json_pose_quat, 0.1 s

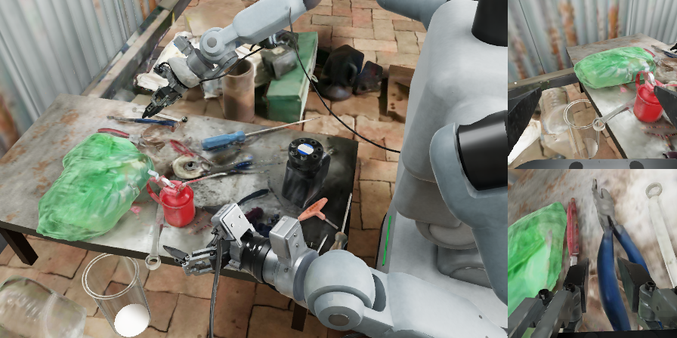R 768 -125 49, 63 38 -68, -8 -84 -54, 29. L 421 331 246, 93 -26 -26, -27 -96 -4, 101. Camera 169 717 859, 21 -66 -72, -95 -31 0
{"right": {"position": [0.768, -0.125, 0.049], "rotation": [0.253, -0.907, 0.130, -0.311], "gripper": 0.029}, "left": {"position": [0.421, 0.331, 0.246], "rotation": [0.070, 0.784, -0.121, 0.605], "gripper": 0.101}}

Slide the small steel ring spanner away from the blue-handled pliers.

{"right": {"position": [0.768, -0.121, 0.038], "rotation": [0.251, -0.907, 0.131, -0.312]}}
